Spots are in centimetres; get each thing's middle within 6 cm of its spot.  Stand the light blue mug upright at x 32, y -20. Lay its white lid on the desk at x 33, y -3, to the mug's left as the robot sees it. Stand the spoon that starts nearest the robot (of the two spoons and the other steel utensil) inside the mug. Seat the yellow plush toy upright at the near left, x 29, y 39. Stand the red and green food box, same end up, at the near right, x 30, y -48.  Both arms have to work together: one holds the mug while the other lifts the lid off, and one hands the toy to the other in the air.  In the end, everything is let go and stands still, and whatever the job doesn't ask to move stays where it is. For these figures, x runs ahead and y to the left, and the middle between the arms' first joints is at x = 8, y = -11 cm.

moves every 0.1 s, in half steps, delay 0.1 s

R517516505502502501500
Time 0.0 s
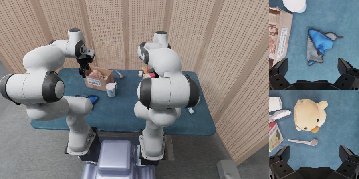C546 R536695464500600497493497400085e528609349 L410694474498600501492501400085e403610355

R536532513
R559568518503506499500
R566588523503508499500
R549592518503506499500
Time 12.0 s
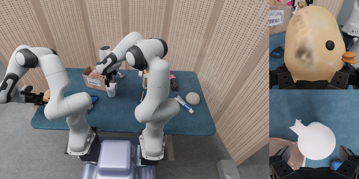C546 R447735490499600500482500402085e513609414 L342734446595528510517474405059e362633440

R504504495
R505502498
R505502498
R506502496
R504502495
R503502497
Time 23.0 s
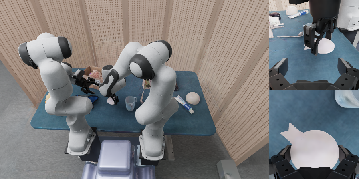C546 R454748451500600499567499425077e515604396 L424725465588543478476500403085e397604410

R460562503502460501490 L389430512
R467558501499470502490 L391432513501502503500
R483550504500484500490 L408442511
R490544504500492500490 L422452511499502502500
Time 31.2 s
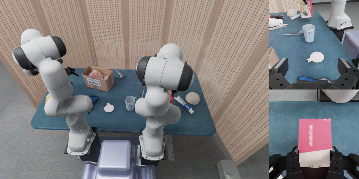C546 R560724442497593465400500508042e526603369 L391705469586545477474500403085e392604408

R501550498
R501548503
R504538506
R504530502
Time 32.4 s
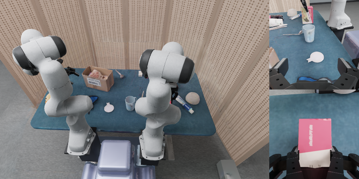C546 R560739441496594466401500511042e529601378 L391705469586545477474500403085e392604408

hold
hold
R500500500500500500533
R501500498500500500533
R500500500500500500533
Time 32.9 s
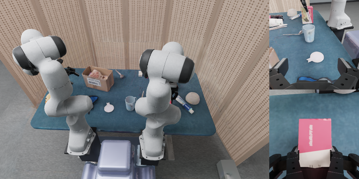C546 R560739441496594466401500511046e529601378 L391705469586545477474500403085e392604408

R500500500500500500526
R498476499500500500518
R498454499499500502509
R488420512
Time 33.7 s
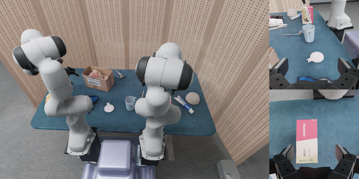C546 R554722448496593464401500512068e526603371 L391705469586545477474500403085e392604408

R426534595495506502467
R431540588495508502476
R424546588493506501485
R427556586495506502494
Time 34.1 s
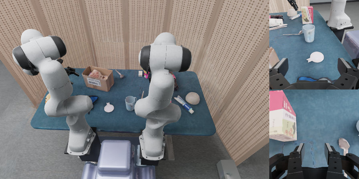C546 R538729467494592460401500517033e530602394 L391705469586545477474500403085e392604408

R432560584495506502500
R440568575495506502500
R441574568495506502500
R456570553497506501500
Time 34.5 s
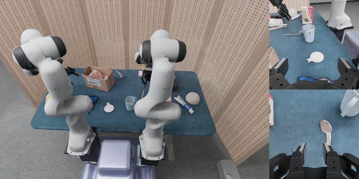C546 R525742483491590457402500521030e531609416 L391705469586545477474500403085e392604408

R465558542497504501500
R478534526
R483522519
R492510508
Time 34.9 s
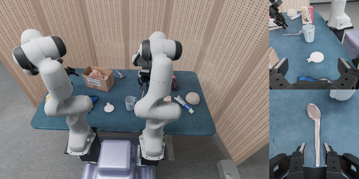C546 R519753491490589455403500523030e532616429 L391705469586545477474500403085e392604408

R497504503
hold
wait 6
R496518500499502502500
R494534500
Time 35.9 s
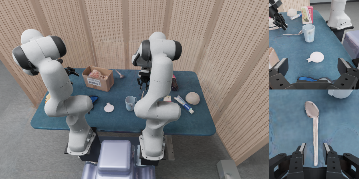C546 R518754491489589456403500523030e532617431 L391705469586545477474500403085e392604408

R496546500
R497540503
R498528504
R501524503
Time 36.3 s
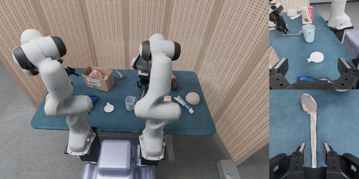C546 R517762491488589455403499524030e532620435 L391705469586545477474500403085e392604408

R504520502
R504516502
R502510501e485504505
R502506501e483502504
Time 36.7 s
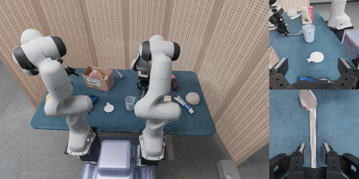C546 R517766491488589455403499524030e532622437 L391705469586545477474500403085e392604408

hold
R502504501
R502504501500500500470
R502504501500500500470
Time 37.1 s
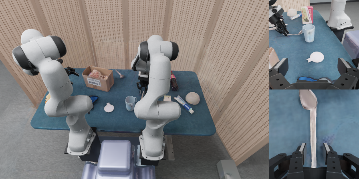C546 R517766491489589455403500524029e530622438 L391705469586545477474500403085e392604408

R499504502500500500473
R493504501502500501482
R493502501500500500490
R498502499500500500491
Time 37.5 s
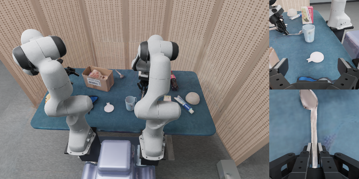C546 R517766491489589455403500524010e530622437 L391705469586545477474500403085e392604408

R503472499500502500491
R503444499
R500398496507488503491
R498378490517474505491
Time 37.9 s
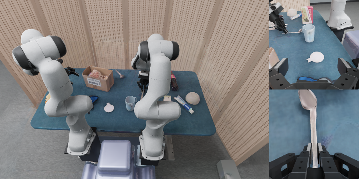C546 R517759492488589457403498523010e530619432 L391705469586545477474500403085e392604408

R497384481532454511491
R497398477543438516491
R497406477549434518491
R491404475548434520491
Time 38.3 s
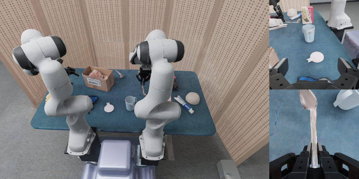C546 R515736490492597477402488483010e528606408 L391705469586545477474500403085e392604408

R489404476545434521491
R487410473543436522491
R483424469539438527491
R479434463534440532491
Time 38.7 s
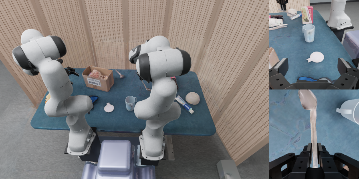C546 R512717486481598504425488435010e528602378 L391705469586545477474500403085e392604408

R472448453527440535491
R466456447521440537491
R462468441515442541491e560514460
R461476438513442542491e559512479
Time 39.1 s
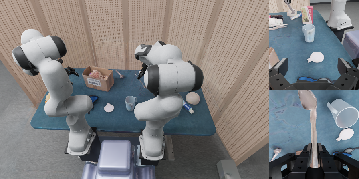C546 R506706476454589508464490407010e535604362 L391705469586545477474500403085e392604408

R455486431506442544491
R453488431503442545491
R453492431501442544491
R458494435502444542491
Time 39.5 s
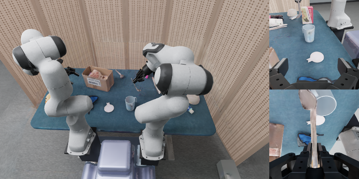C546 R496704462430570487509490401010e544605363 L391705469586545477474500403085e392604408

R463494443501452535491
R470494453500460530491
R481494468500474522491
R488494478498482514491
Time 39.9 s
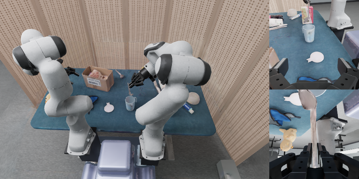C546 R489704451424553463542497409010e545603374 L391705469586545477474500403085e392604408

R498494490501492507491
R500492496
R501496498
R499494497
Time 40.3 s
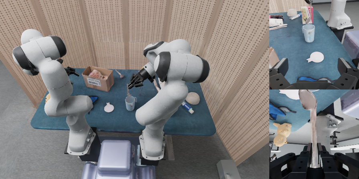C546 R488703449424550459547500412010e545603377 L391705469586545477474500403085e392604408

R499496497
R499496497
R501496498
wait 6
R502526496
R502550494499498497491
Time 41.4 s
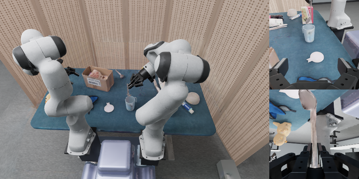C546 R488703449423549459547500412010e544603378 L391705469586545477474500403085e392604408

R502588496
R497604503
R498600506
R498588504
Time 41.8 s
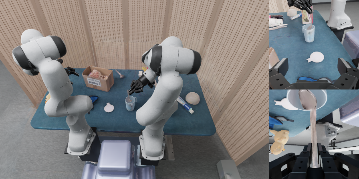C546 R489721448425550458548498412010e538602390 L391705469586545477474500403085e392604408

R498562506
R498552504
R499536502
R498524504
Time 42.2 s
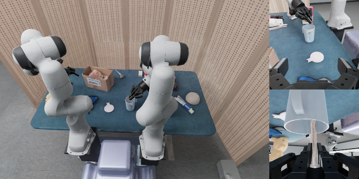C546 R489733448425550458548498412010e530604404 L391705469586545477474500403085e392604408

R497510503502500501532
R497504503502500501532
R497502501500500500532
R499502502500502500523
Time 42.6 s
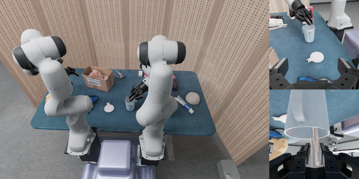C546 R489735448424550458548499412023e529605407 L391705469586545477474500403085e392604408

R514492508500500500515
R528484516500500500506
R557458530501500498500
R574442540
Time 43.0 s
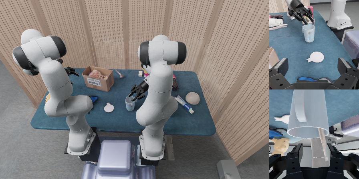C546 R491734449425550458548499412042e529605407 L391705469586545477474500403085e392604408

R573426537506500490540
R559426529510500480540
R533434518512500477540
R528446512509500480532
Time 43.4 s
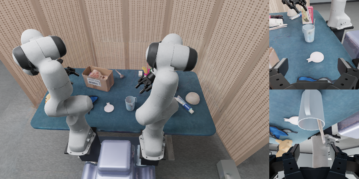C546 R505721458428558461548500412053e537603396 L391705469586545477474500403085e392604408

R519472506504498486524
R511482505504498491515
R504492502502500496506
R503498499
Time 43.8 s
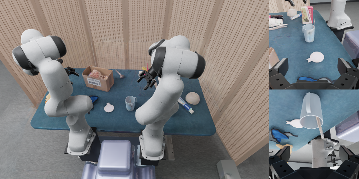C546 R509712460435567464548500412085e542602384 L391705469586545477474500403085e392604408

hold
hold
hold
hold
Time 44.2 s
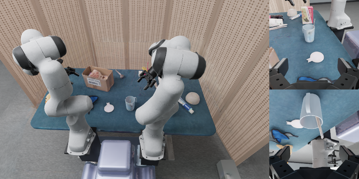C546 R509712460435567464548499412085e542602383 L391705469586545477474500403085e392604408

hold
hold
hold
hold
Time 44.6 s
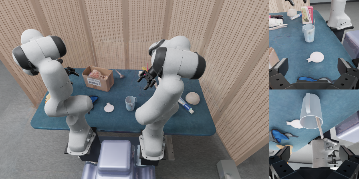C546 R509712460435567464548499412085e542602383 L391705469586545477474500403085e392604408

hold
hold
hold
hold
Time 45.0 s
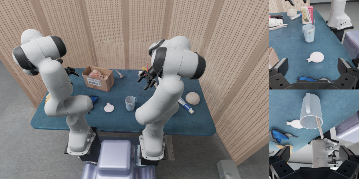C546 R509712460435567464548499412085e542602383 L391705469586545477474500403085e392604408

hold
hold
hold
hold
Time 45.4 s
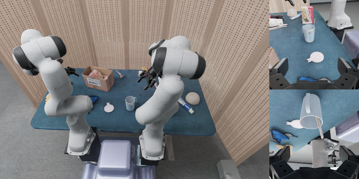C546 R509712460435567464548499412085e542602383 L391705469586545477474500403085e392604408

done
